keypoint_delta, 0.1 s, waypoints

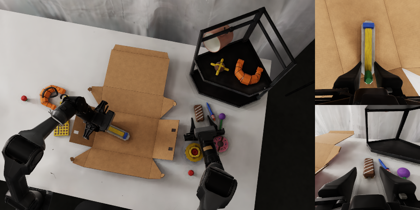R 176 1244 294, -15 33 93, 99 0 16, 63. L -222 1252 271, 32 93 -15, -42 0 -91, 34. Camera 1272, 0 96 28, 100 0 0

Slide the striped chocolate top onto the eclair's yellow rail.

R496505515501502502510502498 L500500500514500531485500469
